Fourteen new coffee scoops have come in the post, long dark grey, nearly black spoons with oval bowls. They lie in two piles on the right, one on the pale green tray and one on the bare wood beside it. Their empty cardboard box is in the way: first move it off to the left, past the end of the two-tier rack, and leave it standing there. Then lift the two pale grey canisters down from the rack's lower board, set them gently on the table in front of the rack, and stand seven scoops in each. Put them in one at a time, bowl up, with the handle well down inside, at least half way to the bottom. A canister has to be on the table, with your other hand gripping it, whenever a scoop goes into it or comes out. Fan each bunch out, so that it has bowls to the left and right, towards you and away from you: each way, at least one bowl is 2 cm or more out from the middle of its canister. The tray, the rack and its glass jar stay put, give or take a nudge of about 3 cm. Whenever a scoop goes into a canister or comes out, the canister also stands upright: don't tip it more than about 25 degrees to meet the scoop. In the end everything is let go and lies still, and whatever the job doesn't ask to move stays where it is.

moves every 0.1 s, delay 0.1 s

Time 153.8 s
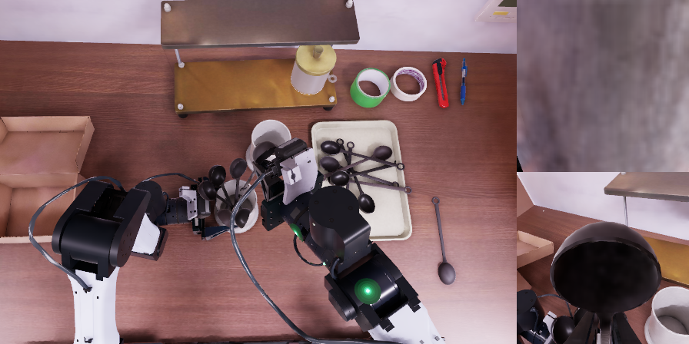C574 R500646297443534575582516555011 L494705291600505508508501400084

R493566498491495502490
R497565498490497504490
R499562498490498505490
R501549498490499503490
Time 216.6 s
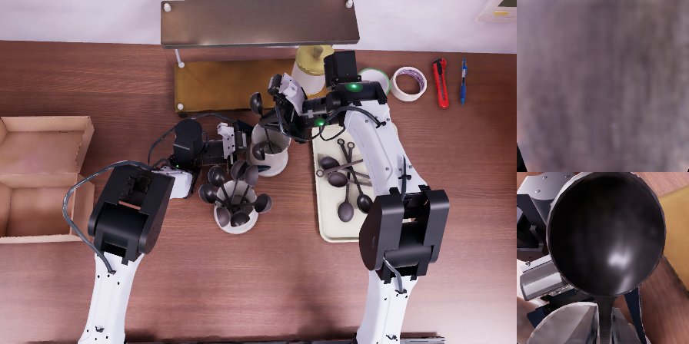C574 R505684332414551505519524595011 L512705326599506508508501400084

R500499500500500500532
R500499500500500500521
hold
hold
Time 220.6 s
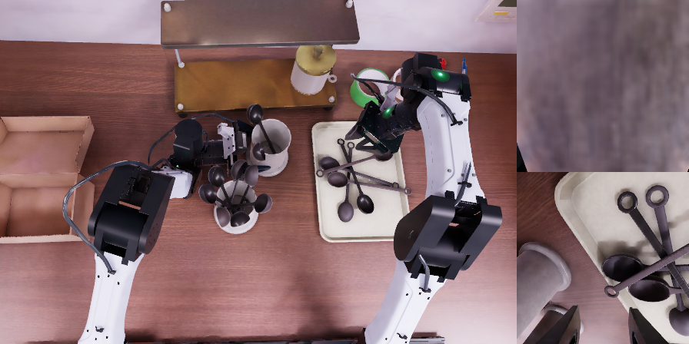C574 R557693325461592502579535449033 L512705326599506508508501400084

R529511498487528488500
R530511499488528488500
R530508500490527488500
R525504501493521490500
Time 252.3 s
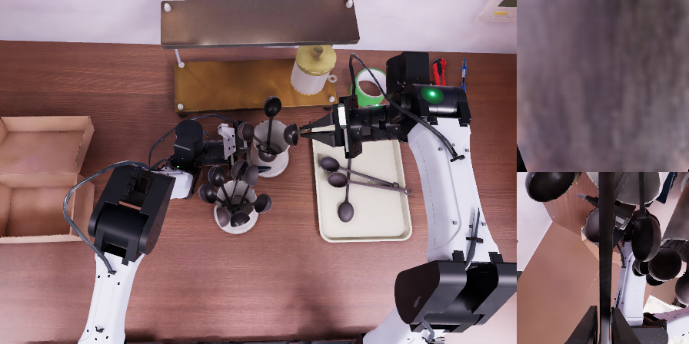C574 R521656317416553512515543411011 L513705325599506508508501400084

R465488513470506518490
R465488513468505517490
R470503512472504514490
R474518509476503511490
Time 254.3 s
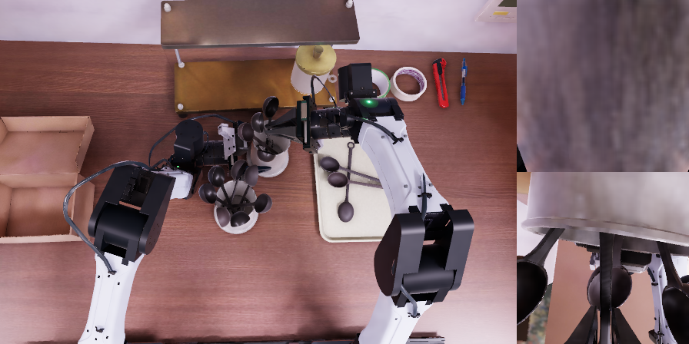C574 R507676325409542507499516401011 L513705325599506508508501400084

R496529494493499500490
R496526494493499500490
R496523494493499500490
R495522494493499500490
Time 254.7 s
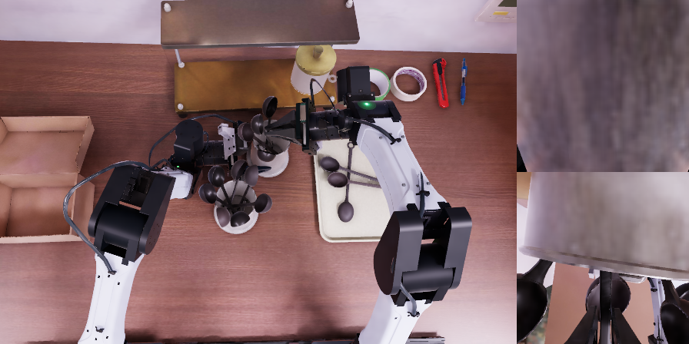C574 R507678325410542507499516401011 L513705325599506508508501400084

R495522494493499500490
R495522494493499500490
R496519495494499500490
R498510497496499500490
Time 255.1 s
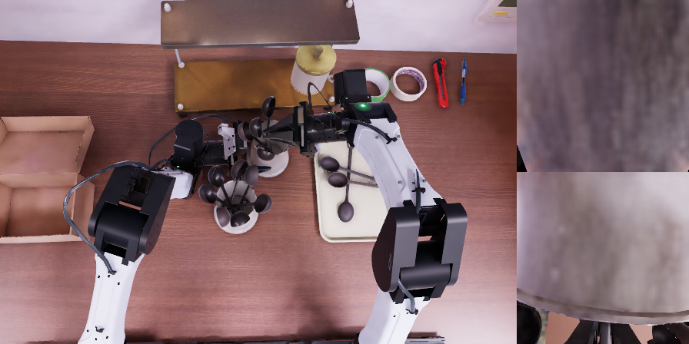C574 R507682324410543505500512401011 L513705325599506508508501400084

R499502498
R499499499
R499498500
R499498499
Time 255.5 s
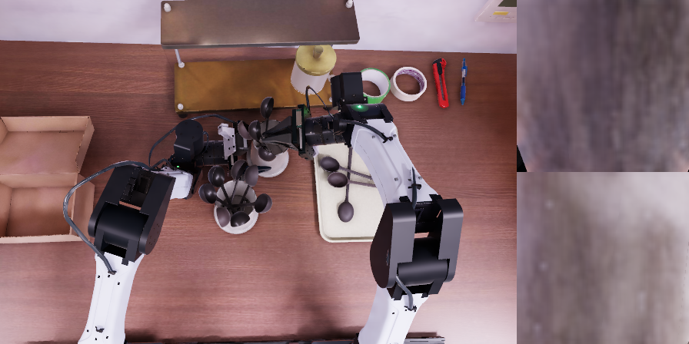C574 R506684324410543504500510401011 L513705325599506508508501400084

R499498500
R499498500
R499498501
R499498501
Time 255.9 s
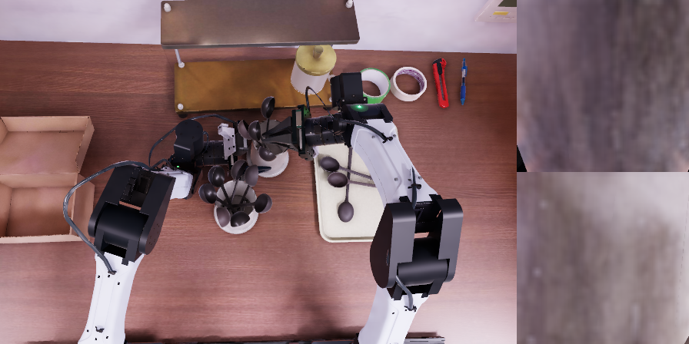C574 R506684324410543504500510400011 L513705325600506508508501400084

R499498501
R499498501
R499498501
R499498501501500501532
R499498501501500501532
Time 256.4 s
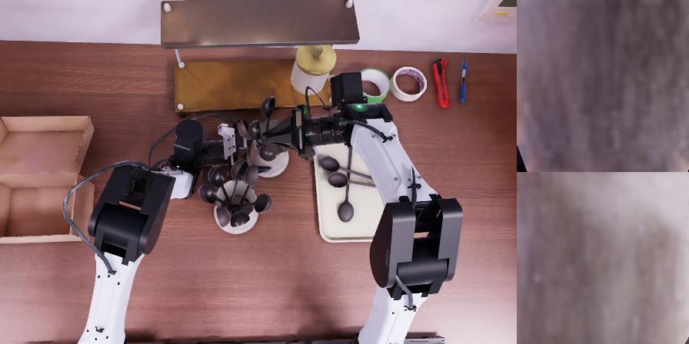C574 R506684324410543504500509400016 L513705325600506508508501400084

R500499500501500501521
hold
L500501502
L500501502
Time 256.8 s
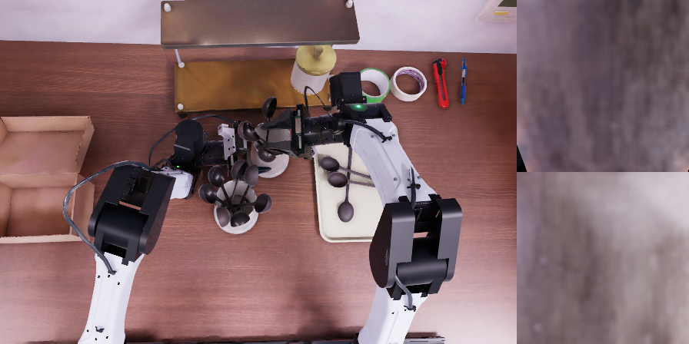C574 R506683324409542503501510401041 L513705325600506507507501400084

R513497499
R523492499
R532487500
R537484504504501500500 L500501502
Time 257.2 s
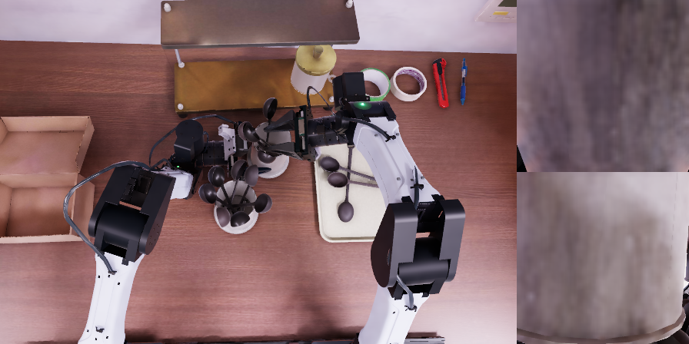C574 R508682322409542501501506400041 L513705325600506507507501400084

R539485507510498498500
R540487506513495496500
R532496506520491492500
R525505505525488489500
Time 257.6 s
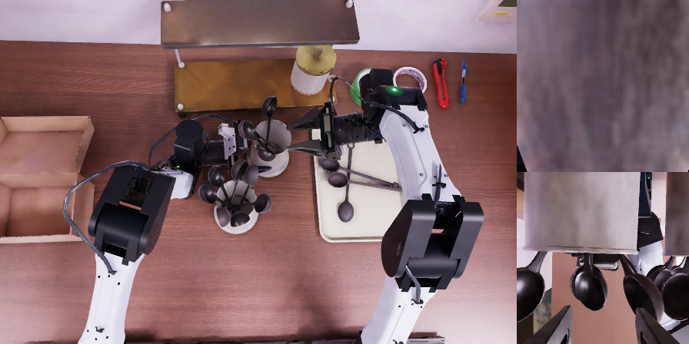C574 R519676321410543500503507400041 L513705325599506508508501400084

R520510501525485486500
R519512500524485485500
R520513500524484484500
R521513499522484484500
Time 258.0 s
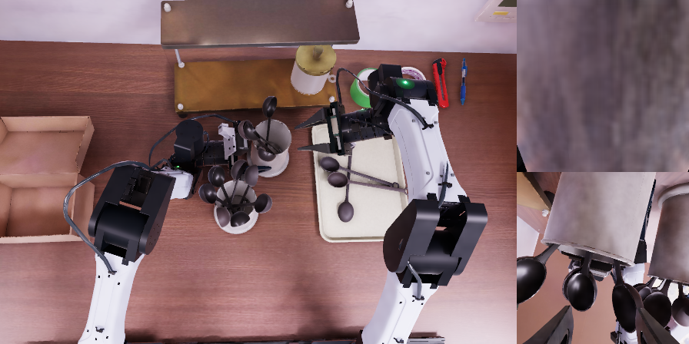C574 R524678321415552499518527406041 L513705325599506508508501400084

R521511499521483484500
R522511499521482484500
R522512499521482484500
R522512498520481484500
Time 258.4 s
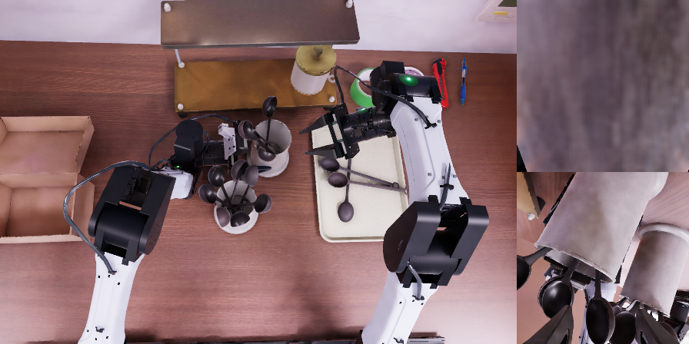C574 R527680320423563497537541417041 L513705325599506508508501400084

R522511497519480484494
R522508497518479485494
R522507498518479485490
R522507499518478485493
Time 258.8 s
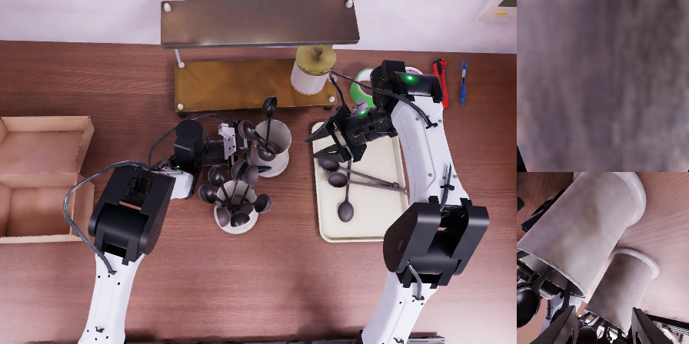C574 R531683318432573494557548433035 L513705325599506508508501400084

R522507498517478485492
R522505498517477485495
R521504497516476485500
R520503497515475485500
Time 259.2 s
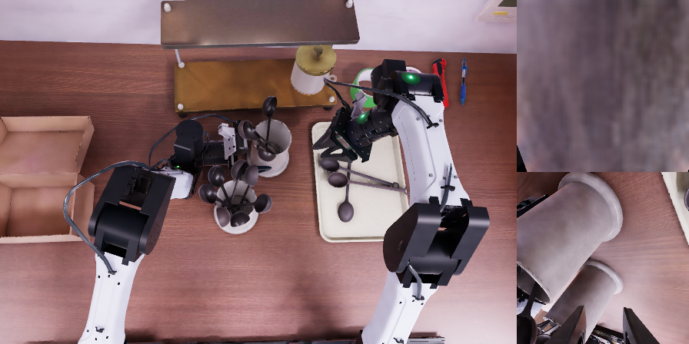C574 R536687317443581492575548454025 L513705325599506508508501400084

R519502496515475485500
R519500497515475485500
R520500497514474485500
R520499495513474485500
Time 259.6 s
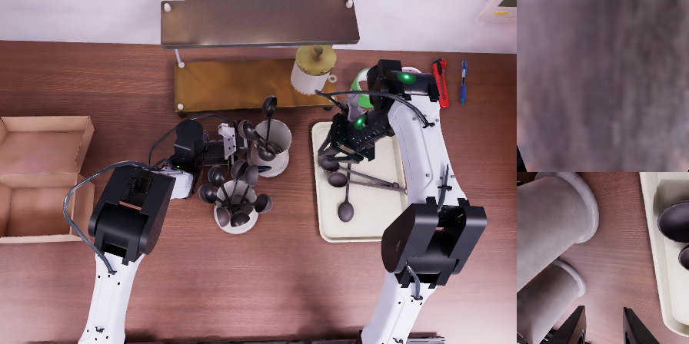C574 R540690316454588489588543478025 L513705326599506508508501400084

R521498495512474485500
R521497495512473486500
R521496495512473486500
R521495495511473486500
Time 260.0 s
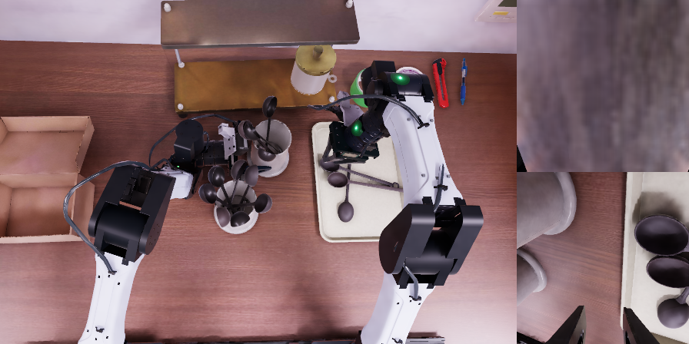C574 R544693314467594487594534505025 L513705325599506508508501400084

R521494495510473485500
R521494496509472485500
R521495496508472485500
R521495496507472486500
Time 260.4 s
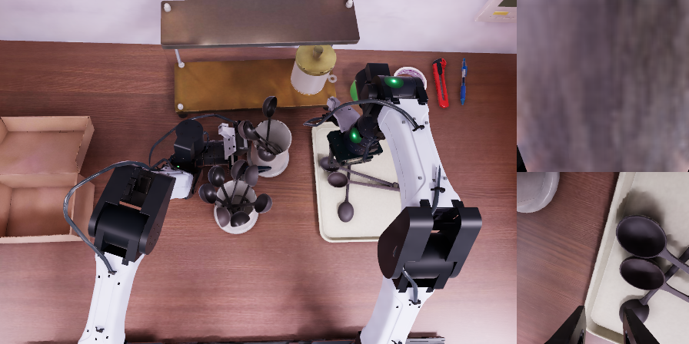C574 R547695313481597486592523531025 L513705325599506508508501400084

R522494495506472486500
R522493496506472486500
R522493496506472485500
R522493496505472485500
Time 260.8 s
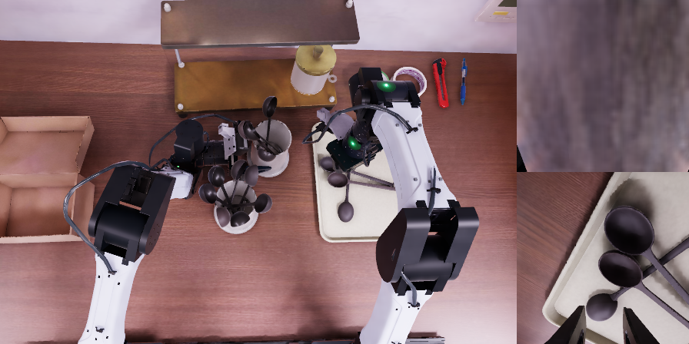C574 R551697312494599486582513555025 L513705325599506508508501400084

R522493495503472485500
R522492496502472485500
R522492496501472485500
R522492497501472485500
